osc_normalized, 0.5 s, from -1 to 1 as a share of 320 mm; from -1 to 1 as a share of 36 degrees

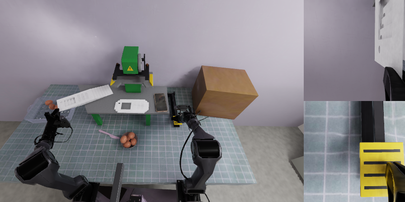R 416 -289 87, 46 1 -89, 1 -100 0, 0. L 389 510 212, 98 19 -1, -1 0 -100, 2. Camera -69 -65 893, 63 -2 -78, 0 -100 3

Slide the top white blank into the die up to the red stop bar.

[0.000, 0.000, 0.000, 0.000, 0.000, 0.000, 1.00, -0.040, -0.146, 0.116, 0.001, 0.001, -0.196, 1.00]
